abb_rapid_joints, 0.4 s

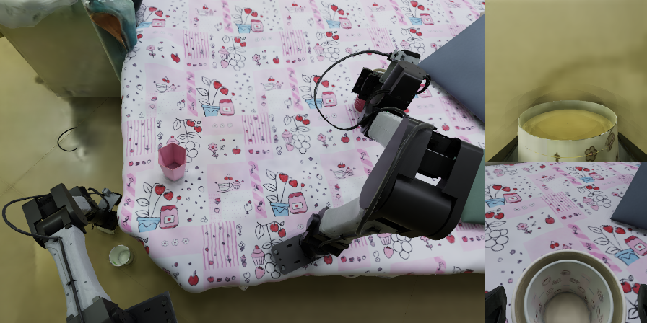R joints -47 86 41 24 3 -4, 294 -562 622, 59 -72 -37, -74 -66 9, 90. L joints 15 198 122 -10 6 54, 394 317 32, 9 -9 -99, -63 -78 1, 58. Camera 5 19 1161, 35 -23 -91, -39 -92 8
T_ROB_R: MoveAbsJ [-47.3,86.4,41.1,24.0,2.6,-4.4], vmax, fine, tool0;
T_ROB_R: g_MoveTo 90.0;
T_ROB_L: MoveAbsJ [15.1,197.8,121.6,-10.4,6.1,53.6], vmax, fine, tool0;
T_ROB_L: g_MoveTo 58.1;

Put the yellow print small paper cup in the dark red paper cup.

T_ROB_R: MoveAbsJ [-46.8,80.2,41.1,19.5,3.1,-4.3], vmax, fine, tool0;
T_ROB_R: g_MoveTo 89.9;
T_ROB_L: g_MoveTo 57.1;
